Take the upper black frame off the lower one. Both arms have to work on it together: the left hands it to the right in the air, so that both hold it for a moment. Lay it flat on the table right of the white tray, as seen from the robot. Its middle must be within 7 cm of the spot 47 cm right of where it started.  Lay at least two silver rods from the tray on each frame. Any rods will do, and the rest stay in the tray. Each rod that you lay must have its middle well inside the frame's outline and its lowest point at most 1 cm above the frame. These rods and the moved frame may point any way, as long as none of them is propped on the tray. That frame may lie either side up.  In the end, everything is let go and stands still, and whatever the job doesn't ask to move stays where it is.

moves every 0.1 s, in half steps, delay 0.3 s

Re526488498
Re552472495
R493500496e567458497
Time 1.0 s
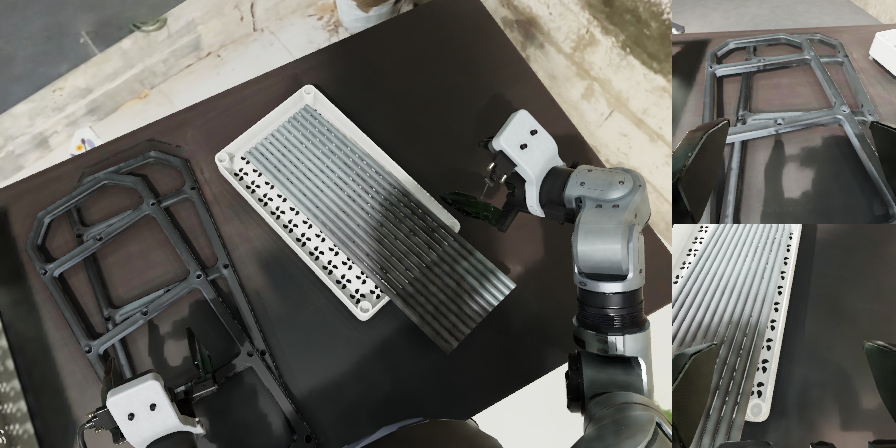C570 R535654321435558549562504578082e566639258 L447658270463533587593503538082e483650189

R488498496497498505500e564450499
R485498494498498508500e558444501
R487498495498498508500e551440502
R489494499501500507500e544434507
R492494503498500508500e536430510
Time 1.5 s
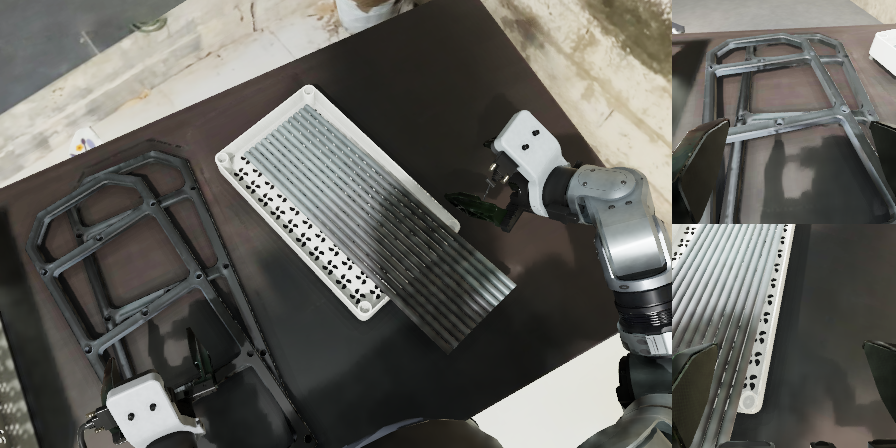C570 R536655321437560549562502578082e577631257 L447658270463533587593503538082e483650189

R495494502498502508500e529426513
R497492505501504507500e520422517
R499492506501504507500
R499494506501504507500
R503492508502504505500
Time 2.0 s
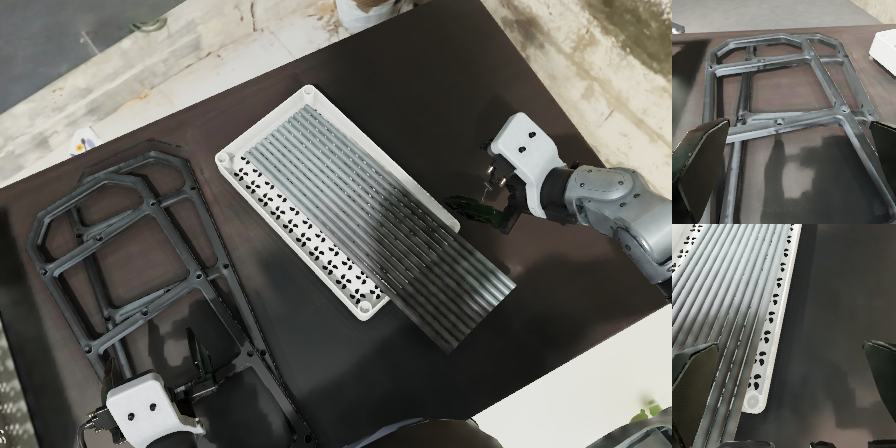C570 R535655320436561547561502580082e586617259 L447658270463533587593503538082e483650189

R503488511
R505488512
R505490512
R505490512
R505488512
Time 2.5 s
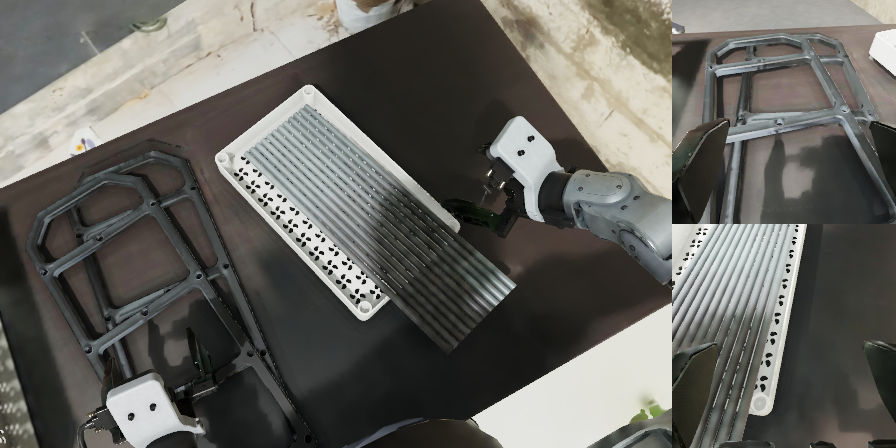C570 R535656319434559547560504580082e587613260 L447658270463533587593503538082e482649189

R505488512
R505486512
R505486512
R505488512
R505488512
R505488512 Le473494486
R505488512 Le448484475
R505488512 L505502503e430476470
R505488512 L508504502502500492500e432472476
R503492508 L506504501502500492500e431466482
R503494504 L504502502503498495500e431462489
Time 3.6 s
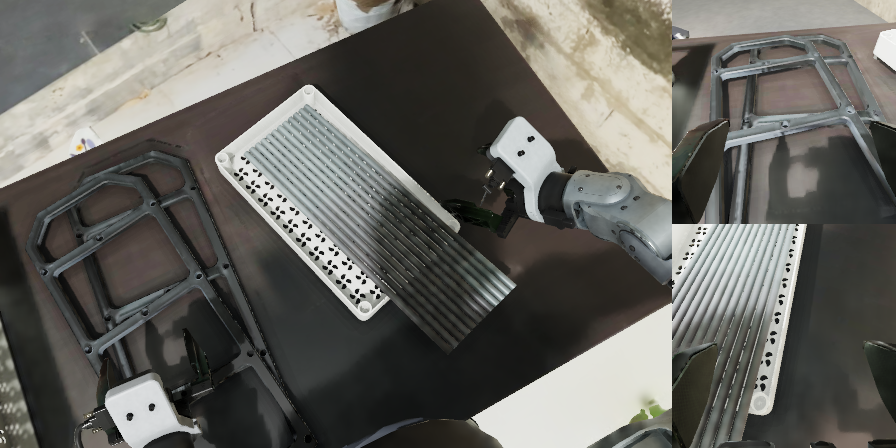C570 R535655319435559547561504579082e587612260 L446658270463532587593506537082e477648187

R501496503 Le441466496
R501496503 L502502501501498494500
R501496503
L496500498
L494498499
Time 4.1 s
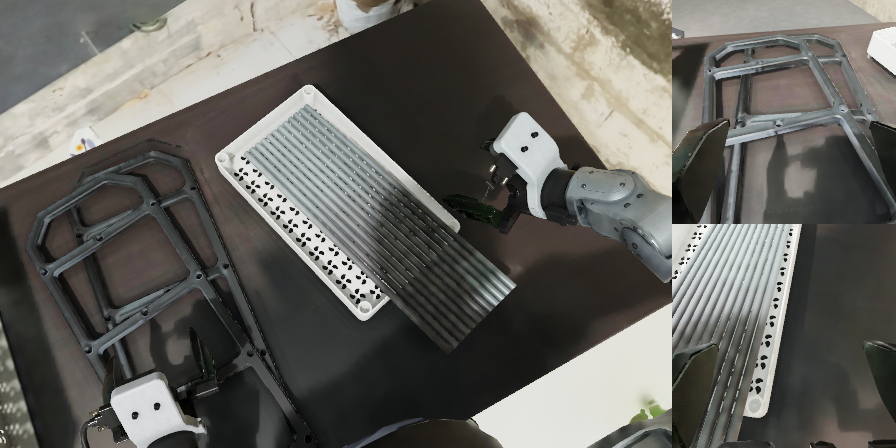C570 R535655320435559548562504579082e587612260 L447658270464532587593505536082e463641183

L494498499
L494498499
L492498498
L494498499
L494498499
L494498499
L494498499
L494498499
L494498499
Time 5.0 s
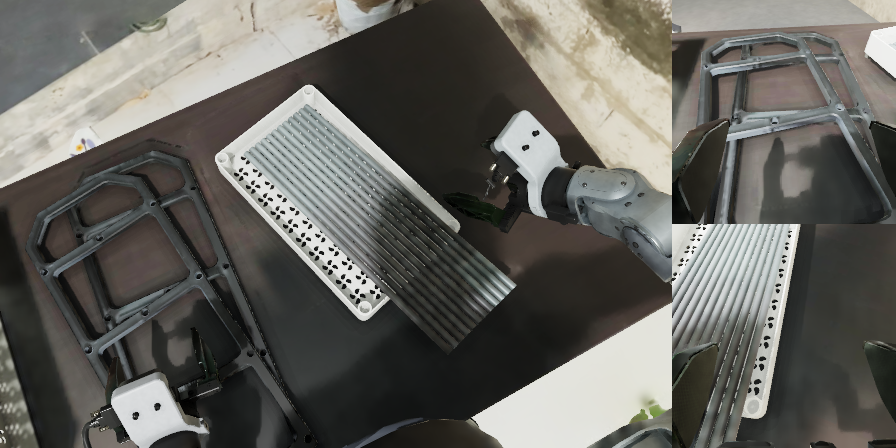C570 R535654321435558549562503579082e587612260 L448659270464533587593503537082e462640183

L482506495496494498495
L471512494493492496495
L454524489486484493487
L441534487482480491489
L434540484479478489481
L437540483479478489486
L447534486482482491493
L455528488487484491489
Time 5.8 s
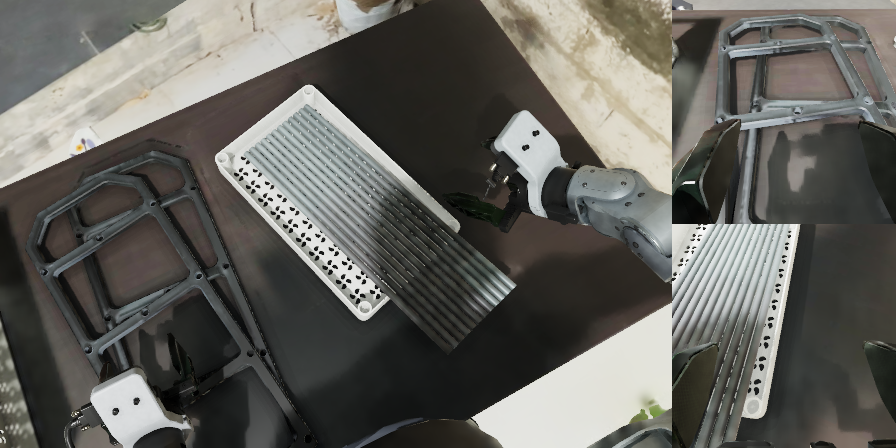C570 R535654321435558549562503579082e587612260 L441663269459541581590502544065e460640185

L459522488488486494490
L464518490489488494494
L471514491491490495500
L473512491493490496500
L477508492495492497495
